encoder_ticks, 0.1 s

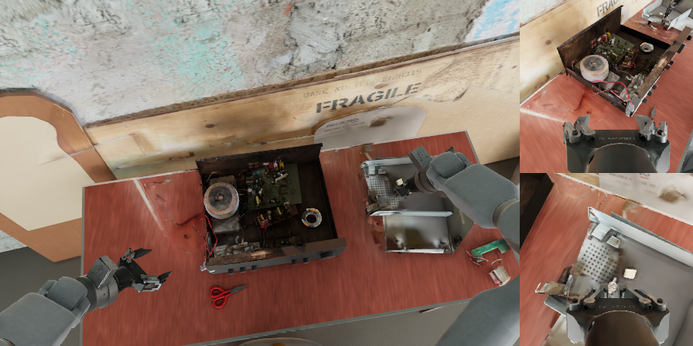R joints 49 52 -135 78 107 -26 -20, 558 -377 73, 22 13 -97, 50 -87 0, 16. L joints 74 57 18 -130 -93 -22 24, 325 312 233, 45 -45 -77, -71 -71 0, 80. Camera 71 43 1331, 41 1 -91, -3 -100 -2
2605,2644,510,2930,3270,1756,1821,16,2886,2693,2249,572,991,1797,2324,80

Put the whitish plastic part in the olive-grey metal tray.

2605,2645,511,2930,3271,1756,1822,37,2886,2693,2249,572,991,1797,2324,81
